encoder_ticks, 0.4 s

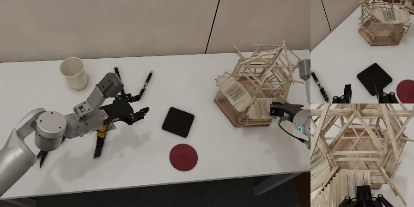R joints 69 70 -67 -102 105 40 -34, 555 -332 179, 67 6 -74, 8 -100 0, 3. L joints -65 51 70 -94 -64 22 -18, 545 62 194, 51 -74 -44, -82 -57 0, 39. Camera 181 21 870, 48 0 -88, 1 -100 1
2834,2849,1285,889,3247,2503,1662,3,1305,2629,2843,983,1322,2301,1848,39

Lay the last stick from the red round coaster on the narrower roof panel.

2835,2848,1286,889,3248,2502,1663,0,1305,2629,2843,983,1322,2301,1848,40
